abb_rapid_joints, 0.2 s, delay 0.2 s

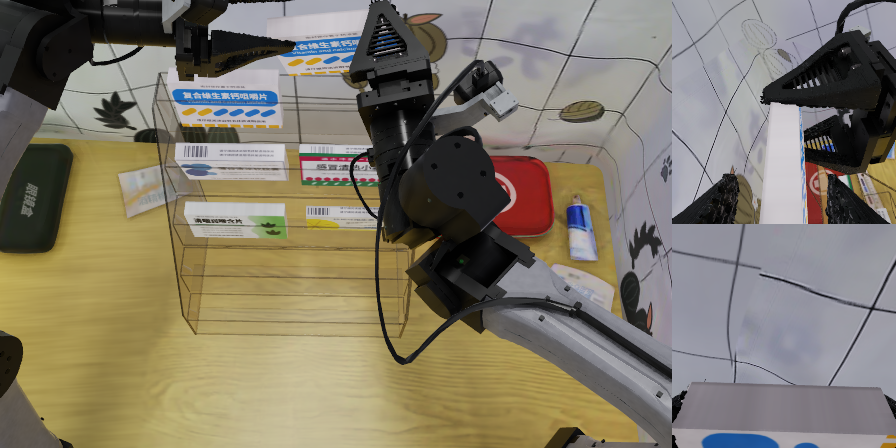R joints 44 79 63 33 36 66, 372 -83 435, 97 12 23, 25 -21 -94, 79. L joints -21 105 126 -42 62 42, 358 15 469, 9 -98 -17, -92 -1 -40, 45. Camera -47 -26 869, 45 -1 -89, -1 -100 1
T_ROB_R: MoveAbsJ [44.5,79.2,63.0,33.2,36.0,66.1], vmax, fine, tool0;
T_ROB_R: g_MoveTo 79.5;
T_ROB_L: MoveAbsJ [-21.2,105.2,126.2,-41.5,62.1,42.4], vmax, fine, tool0;
T_ROB_L: g_MoveTo 45.3;

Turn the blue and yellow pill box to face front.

T_ROB_R: g_MoveTo 75.0;
T_ROB_L: MoveAbsJ [-24.1,116.2,146.9,-54.3,63.1,35.7], vmax, fine, tool0;
T_ROB_L: g_MoveTo 46.5;
